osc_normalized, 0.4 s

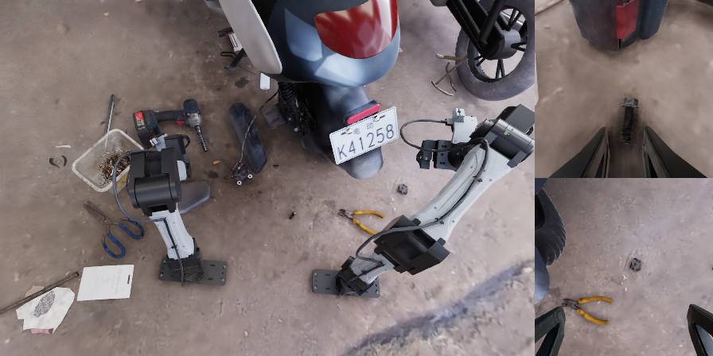R 275 -405 309, 47 -2 -88, -3 -100 1, 98. L 389 398 13, 55 53 -65, 69 -73 -1, 29. Camera -149 18 952, 46 1 -89, 7 -100 2

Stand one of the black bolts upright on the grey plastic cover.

[0.000, 0.000, 0.000, 0.000, 0.000, 0.000, -1.00, 0.000, 0.003, -0.013, 0.000, -0.005, -0.001, 0.43]
